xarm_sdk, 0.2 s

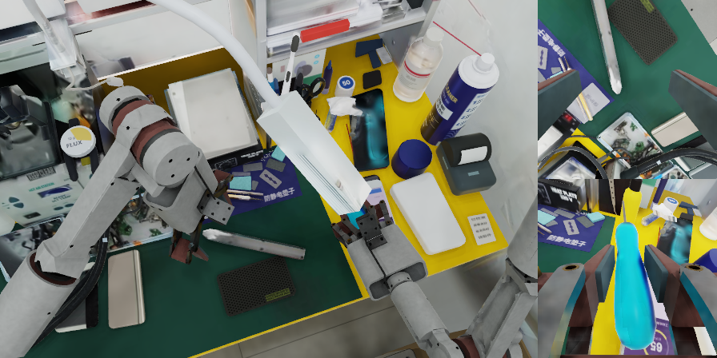R 496 -142 76, 85 -4 -53, 8 -97 21, 29. L 494 87 129, -12 -13 -98, -75 66 1, 78. Camera 277 70 808, 37 -12 -92, -31 -95 0
right.set_servo_cartesian([495.9, -141.9, 75.8, 158.2, -55.5, 23.1])
right.set_gripper_position(317)
left.set_servo_cartesian([494.3, 86.8, 129.4, 179.7, -10.0, -131.1])
left.set_gripper_position(846)

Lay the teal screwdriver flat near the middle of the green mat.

right.set_servo_cartesian([483.4, -93.5, 75.8, 159.4, -54.3, 33.2])
right.set_gripper_position(146)
left.set_servo_cartesian([494.3, 86.9, 129.4, 179.6, -9.9, -131.0])
left.set_gripper_position(850)
